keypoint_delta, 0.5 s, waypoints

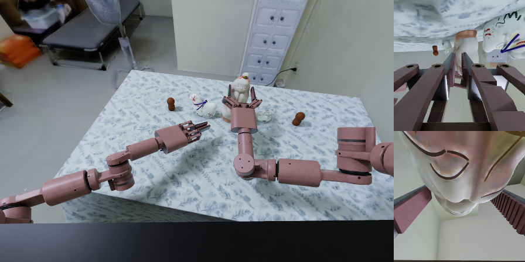R 169 464 581, 4 -21 98, -99 -10 2, 80. L 31 548 454, 79 24 56, -55 -10 83, 9. Base. Head 0 52. Camera 630, 0 79 62, 100 0 0

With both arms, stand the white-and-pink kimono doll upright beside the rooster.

R497498442504499500495499500 L486486491460492560540507440 B500500500 E500499
